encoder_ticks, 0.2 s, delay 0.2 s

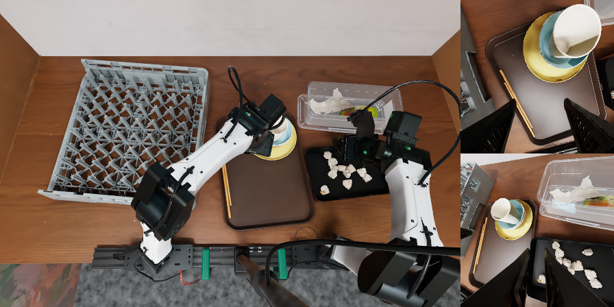R joints -20 76 56 -44 -29 -22, 314 -282 176, 53 32 -78, 21 -95 -24, 21. L joints -44 112 93 -59 -4 -28, 321 -33 141, 23 -11 -97, -25 -97 5, 70. Camera 10 45 900, 35 -1 -94, -1 -100 1
1821,2912,2689,1546,1719,1803,21,1549,3318,3111,1381,2008,1733,70

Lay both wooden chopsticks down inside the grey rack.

1821,2912,2689,1546,1719,1803,21,1548,3241,3005,1324,2017,1535,70
